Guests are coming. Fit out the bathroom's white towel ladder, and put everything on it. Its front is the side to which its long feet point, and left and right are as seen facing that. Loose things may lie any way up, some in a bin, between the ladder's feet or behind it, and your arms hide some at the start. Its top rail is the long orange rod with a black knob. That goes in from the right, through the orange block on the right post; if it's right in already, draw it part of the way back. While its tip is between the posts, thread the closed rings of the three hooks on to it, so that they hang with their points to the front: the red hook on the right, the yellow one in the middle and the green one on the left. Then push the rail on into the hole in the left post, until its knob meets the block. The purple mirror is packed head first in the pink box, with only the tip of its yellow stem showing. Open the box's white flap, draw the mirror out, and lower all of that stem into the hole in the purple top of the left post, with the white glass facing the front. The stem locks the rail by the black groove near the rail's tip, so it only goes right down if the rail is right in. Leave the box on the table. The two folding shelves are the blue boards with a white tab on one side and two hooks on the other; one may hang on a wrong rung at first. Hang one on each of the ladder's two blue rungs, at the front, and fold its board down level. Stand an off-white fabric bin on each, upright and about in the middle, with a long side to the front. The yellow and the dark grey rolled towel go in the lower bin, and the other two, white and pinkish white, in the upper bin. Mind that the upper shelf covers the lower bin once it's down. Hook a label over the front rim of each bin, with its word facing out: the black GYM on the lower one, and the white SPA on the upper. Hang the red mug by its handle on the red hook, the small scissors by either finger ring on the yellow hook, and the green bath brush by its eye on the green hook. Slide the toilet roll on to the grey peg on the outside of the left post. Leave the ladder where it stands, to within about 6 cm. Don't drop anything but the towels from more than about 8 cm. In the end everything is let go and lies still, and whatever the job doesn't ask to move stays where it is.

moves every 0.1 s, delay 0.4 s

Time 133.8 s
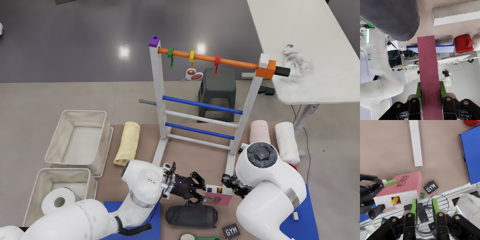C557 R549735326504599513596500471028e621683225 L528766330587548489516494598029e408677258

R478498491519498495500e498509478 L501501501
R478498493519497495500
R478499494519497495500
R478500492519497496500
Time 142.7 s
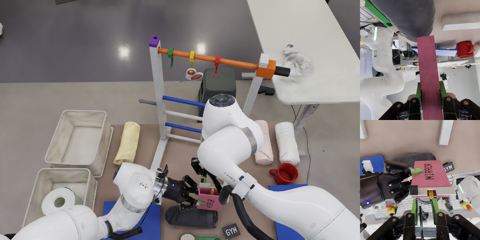C557 R525731333498598479599500490028e597677253 L522765327586550488514499599029e403675254

R501515499
R500511499
R501508497
R501512497
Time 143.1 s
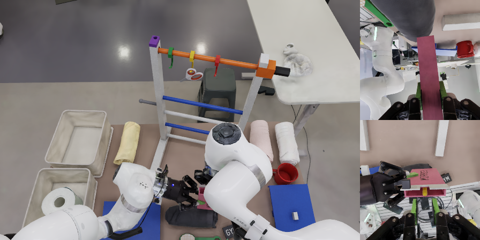C557 R528733328500600500599500489028e605677240 L522765327586550488514499599029e403675254

R500508498
R500505498
R500506497
R500509497
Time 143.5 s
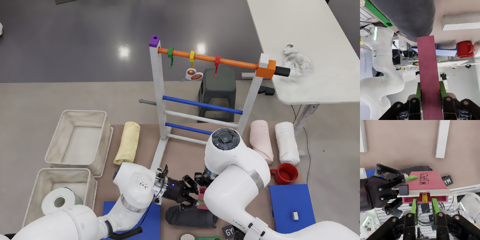C557 R528738328500600500599500489028e606677239 L522765327586550488514499599029e403675254

R500509497
R500508497
R500505497
R500502498
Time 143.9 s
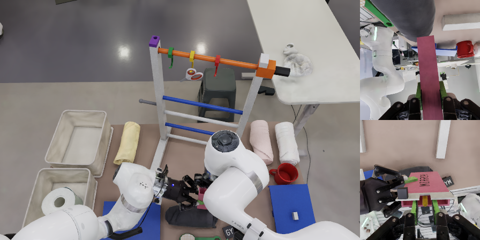C557 R528740328500600500599500489028e606677238 L522765327586550488514499599029e403675254

R500500497499500499472
R500501497499500499472
R500501497499500499475
R500501498500500500485
